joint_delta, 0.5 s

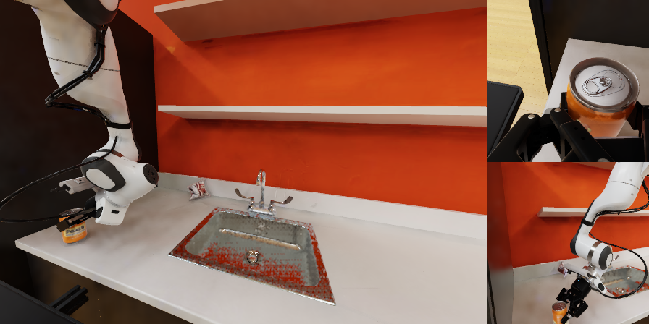R joints 5 19 20 -144 87 132 20, 330 346 176, -19 82 -54, 98 22 -1, 57. Camera 12 -326 498, 95 25 -17, 26 -97 5

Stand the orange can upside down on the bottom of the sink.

R550381489477229680830460
